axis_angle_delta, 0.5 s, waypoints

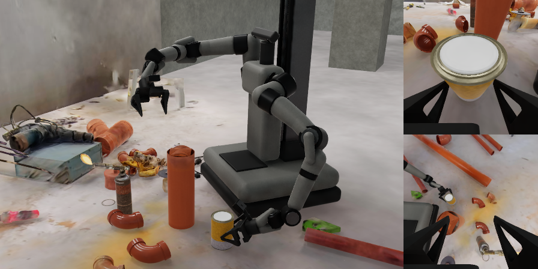R 506 109 494, -1 71 -70, 100 4 3, 90. L 289 317 59, 62 -65 -44, -72 -69 1, 89. Camera 891 1625 974, -33 -88 -34, -94 35 0

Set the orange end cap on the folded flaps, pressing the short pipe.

right position: 0.0 0.0 0.0
left position: -3.0 3.4 8.3; rotation: 0.09 -0.82 0.57 1.4; gripper: 9.0
